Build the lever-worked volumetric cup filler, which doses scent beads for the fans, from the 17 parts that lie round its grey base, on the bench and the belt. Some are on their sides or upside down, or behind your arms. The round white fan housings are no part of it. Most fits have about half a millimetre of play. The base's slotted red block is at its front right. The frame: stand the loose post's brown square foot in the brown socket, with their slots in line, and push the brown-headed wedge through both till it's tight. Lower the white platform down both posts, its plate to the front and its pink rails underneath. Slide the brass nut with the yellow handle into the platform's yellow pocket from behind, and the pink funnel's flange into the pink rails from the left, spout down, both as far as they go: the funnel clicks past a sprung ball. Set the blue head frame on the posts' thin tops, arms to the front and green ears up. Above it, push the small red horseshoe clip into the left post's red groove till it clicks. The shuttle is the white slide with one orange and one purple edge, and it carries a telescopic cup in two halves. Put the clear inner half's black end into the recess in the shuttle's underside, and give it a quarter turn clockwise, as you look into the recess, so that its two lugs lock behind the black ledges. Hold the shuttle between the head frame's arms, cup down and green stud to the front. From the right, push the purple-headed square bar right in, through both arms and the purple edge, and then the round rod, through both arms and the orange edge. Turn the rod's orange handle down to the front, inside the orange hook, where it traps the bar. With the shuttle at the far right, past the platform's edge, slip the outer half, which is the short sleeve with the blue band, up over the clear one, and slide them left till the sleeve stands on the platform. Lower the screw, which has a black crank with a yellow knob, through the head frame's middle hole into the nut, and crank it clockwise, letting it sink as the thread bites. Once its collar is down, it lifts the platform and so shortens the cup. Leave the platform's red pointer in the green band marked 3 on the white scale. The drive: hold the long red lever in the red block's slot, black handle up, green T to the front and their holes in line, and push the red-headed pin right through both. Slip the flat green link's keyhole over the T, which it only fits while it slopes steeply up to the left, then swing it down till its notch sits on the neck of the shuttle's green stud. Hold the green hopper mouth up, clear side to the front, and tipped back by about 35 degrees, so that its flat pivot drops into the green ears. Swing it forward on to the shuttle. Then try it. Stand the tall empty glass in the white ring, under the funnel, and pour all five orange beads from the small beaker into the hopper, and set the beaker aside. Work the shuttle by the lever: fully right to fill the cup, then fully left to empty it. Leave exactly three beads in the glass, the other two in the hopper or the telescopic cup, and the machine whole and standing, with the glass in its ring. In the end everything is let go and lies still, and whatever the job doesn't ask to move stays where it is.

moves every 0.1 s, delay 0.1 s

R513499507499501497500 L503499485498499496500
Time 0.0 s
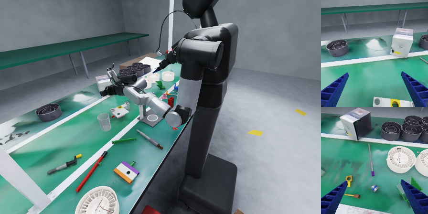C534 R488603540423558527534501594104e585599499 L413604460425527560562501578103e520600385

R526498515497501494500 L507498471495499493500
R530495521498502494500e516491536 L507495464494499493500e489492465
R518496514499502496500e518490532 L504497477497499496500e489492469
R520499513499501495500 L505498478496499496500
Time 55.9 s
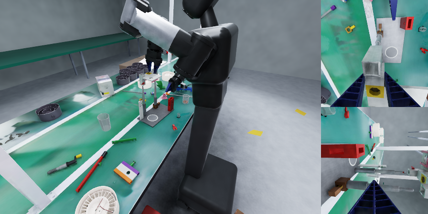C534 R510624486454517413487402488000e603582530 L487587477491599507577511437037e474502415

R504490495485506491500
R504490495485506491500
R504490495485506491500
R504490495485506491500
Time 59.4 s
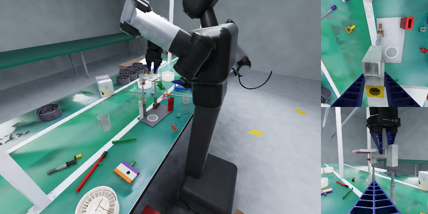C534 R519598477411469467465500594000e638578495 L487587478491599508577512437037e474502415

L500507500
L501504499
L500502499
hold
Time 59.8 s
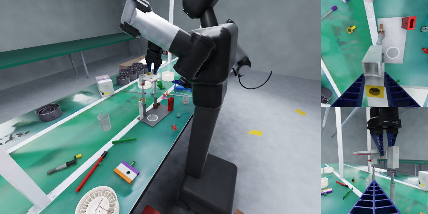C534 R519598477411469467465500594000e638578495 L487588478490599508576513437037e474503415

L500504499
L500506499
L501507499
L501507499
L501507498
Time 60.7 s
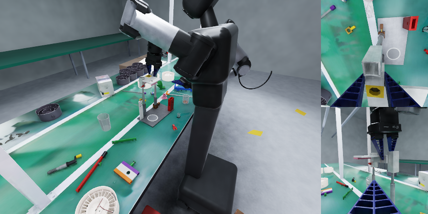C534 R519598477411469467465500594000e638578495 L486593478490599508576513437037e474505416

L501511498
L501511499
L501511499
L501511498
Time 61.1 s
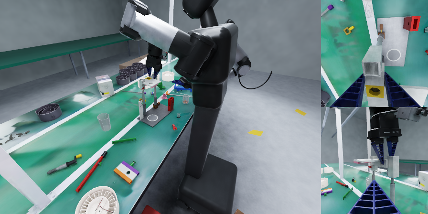C534 R519598477411469467465500594000e638578495 L486596478490599508576513437037e473506417

L501511498
L501512499
L501512499
L501511498
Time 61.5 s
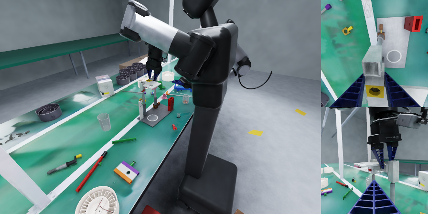C534 R519598477411469467465500594000e638578495 L487601478490599508576513437037e473509418

L500511498
L501511498
L500511499
L500511499
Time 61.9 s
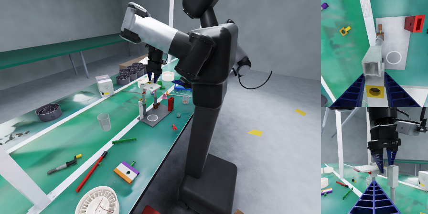C534 R519598477411469467465500594000e638578495 L487604478490599508576512437037e473510418

L500511499
L500511499
L500511500
L500511500
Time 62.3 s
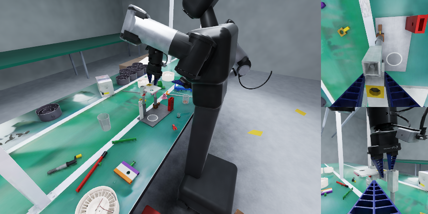C534 R519598477411469467465500594000e638578495 L487608478490599508576513437037e472512419

L500510499
L500510499
L500511500
L500511500
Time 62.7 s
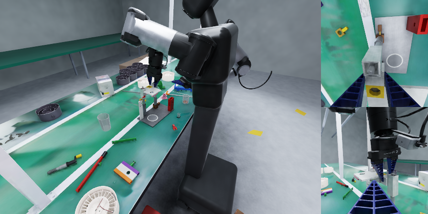C534 R519598477411469467465500594000e638578495 L487612478490599508576513437037e472514420

L500511500
L500511500
L500511500
L500500500
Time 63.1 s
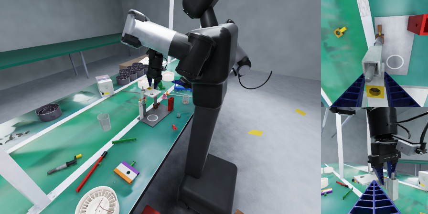C534 R519598477411469467465500594000e638578495 L487614478490599508577513437037e472516421

L500500500
hold
hold
hold
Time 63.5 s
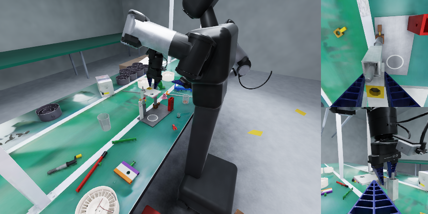C534 R519598477411469467465500594000e638578495 L487614478490599508576512437037e472516421

L500503500
L500504500501500499490
L500507500
L500510500
L500510500
L500511500
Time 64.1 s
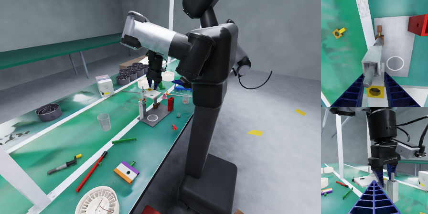C534 R519598477411469467465500594000e638578495 L487617478491599509576512437037e472517421

L500511500
L500510500
L500509500
L500509500
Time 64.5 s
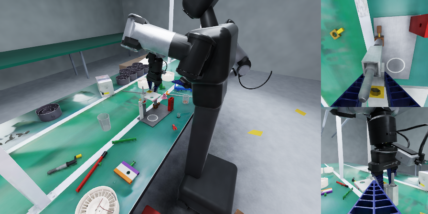C534 R519598477411469467465500594000e638578495 L487620478491599509576512437037e471519421

L500507500
L500506500
L499506500
L499506500
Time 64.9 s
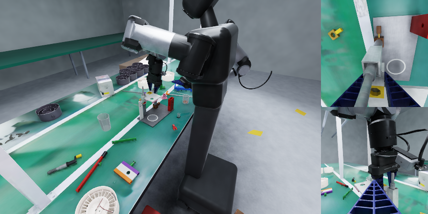C534 R519598477411469467465500594000e638578495 L487623478491599509576512437037e471521422

L500506500
L500504500e499508500
L499502500e498507499
L500502500
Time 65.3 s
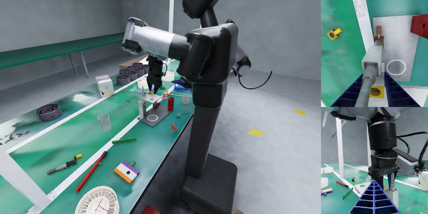C534 R519598477411469467465500594000e638578495 L487624478491599509576512437037e471522422

L500502500
L500502500
L499502500
L499502500
L500502500
L500502500500500500514
L500502500500500500510
L500502500500500500507
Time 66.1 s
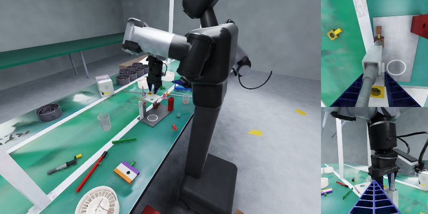C534 R519598477411469467465500594000e637578495 L487624478491599509576513437042e471523422

L501502499
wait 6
R495504503506495501500 L500491498
R489509506513491502500 L501481497
R486511509516489502518 L499474494
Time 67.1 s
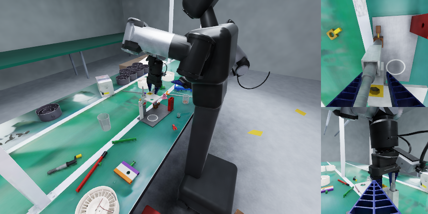C534 R518599478413470461461494592000e635579499 L487622477491599508577512437046e471522421

R487511508516489501518 L497473490
R488511508516490501530 L494472484
R488511508515490502520 L493472480
R492506506509494501510 L495482487
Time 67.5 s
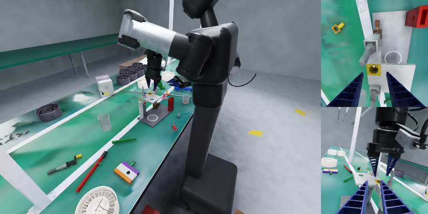C534 R512604480421480442448473581030e627580513 L485611472491599509577512437046e469515414

R492506505508494501500 L494483486
R492509505511492501500 L491479478
R491507506510493501500 L491480480
R491508506511492501500 L497490491
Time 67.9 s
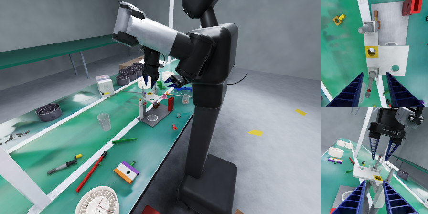C534 R509607483427488432441462571035e620580522 L482604464491599509577512437046e468510405

R489511507514490501500 L500496498
R487511509516490501500
R487511509516489501500
R487511509516489501500
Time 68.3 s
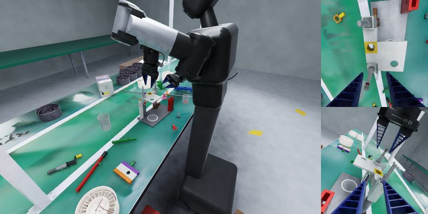C534 R504611485438502422432448552035e610578531 L481602463491599509577512437046e468509402

R486511509516489502500
R487511509515489502500
R487511510515490501500
R487511510516490501500
